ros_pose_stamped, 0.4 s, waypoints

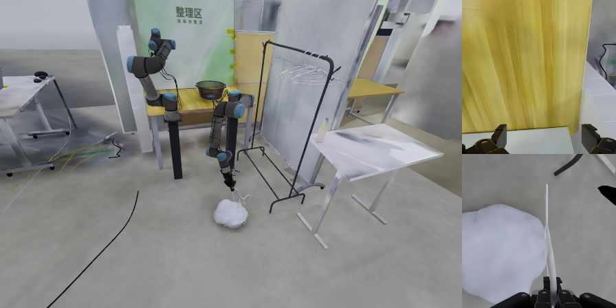R -704 -97 353, -40 -24 -89, -76 -45 47, 6. L 375 355 1147, 47 -2 -88, 1 100 -2, 87. Camera -1921 381 1577, 78 -28 -55, -30 -95 6
right_pose: {position: {x: -0.7041, y: -0.0966, z: 0.3532}, orientation: {x: 0.843, y: -0.482, z: -0.118, w: 0.208}}
right_gripper: {position: 0.0056}
left_pose: {position: {x: 0.3752, y: 0.3553, z: 1.1469}, orientation: {x: 0.000, y: 0.970, z: -0.010, w: 0.244}}
left_gripper: {position: 0.0871}

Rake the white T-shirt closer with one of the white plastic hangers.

right_pose: {position: {x: -0.6143, y: -0.0430, z: 0.3556}, orientation: {x: 0.843, y: -0.482, z: -0.119, w: 0.209}}
right_gripper: {position: 0.0000}
